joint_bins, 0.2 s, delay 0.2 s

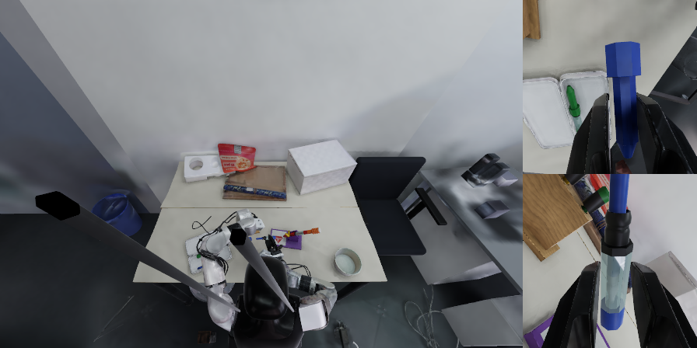R joints -38 -35 64 -14 -4 31 -41, 324 -17 91, 93 36 2, 19 -53 83, 18. L joints -123 39 -98 11 -39 81 -77, 284 96 164, -12 8 -99, -91 -41 8, 14. Camera -77 16 1019, 66 0 -75, 1 -100 0

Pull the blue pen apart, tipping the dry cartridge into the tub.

165 82 109 83 141 132 123 0 199 164 142 103 134 38 163 0
